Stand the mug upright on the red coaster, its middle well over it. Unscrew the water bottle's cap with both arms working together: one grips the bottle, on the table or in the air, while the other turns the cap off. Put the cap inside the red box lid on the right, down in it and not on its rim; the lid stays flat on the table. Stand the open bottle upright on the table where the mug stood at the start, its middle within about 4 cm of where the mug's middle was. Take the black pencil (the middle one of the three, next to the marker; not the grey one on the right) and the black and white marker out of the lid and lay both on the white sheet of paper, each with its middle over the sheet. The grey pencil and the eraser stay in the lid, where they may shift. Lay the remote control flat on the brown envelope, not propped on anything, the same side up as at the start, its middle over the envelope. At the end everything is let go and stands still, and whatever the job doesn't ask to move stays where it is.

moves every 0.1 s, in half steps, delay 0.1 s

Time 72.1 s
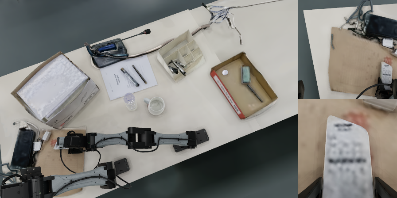C576 R389828270430572498497501600066 L381747225448585492484500599098

R503510503
R503506503
hold
hold
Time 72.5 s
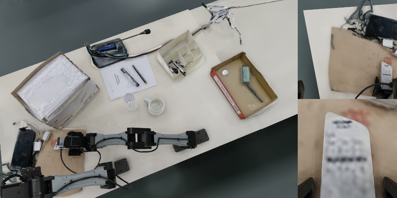C576 R389829270431572498498500600077 L381747225448585492484500599098

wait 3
R506496500
R511490500
R525474501
R539454499
R570430501
R587404501
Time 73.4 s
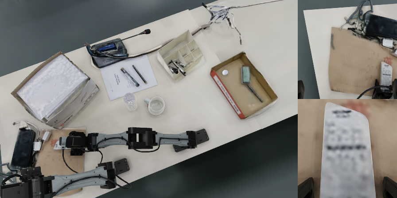C576 R394830270433574498498501600077 L381747225448585492484500599098

R597382502502500507500
R599366503500500513500
R580382504501500513500
R561410502500500511500
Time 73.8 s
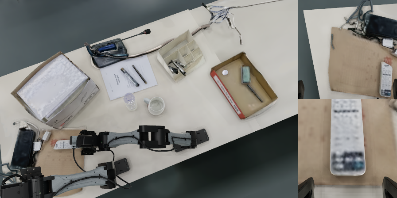C576 R411818271434575498498501600077 L381747225448585492484500599098

R536444501501500509500
R521468501
R510472502
R506466502
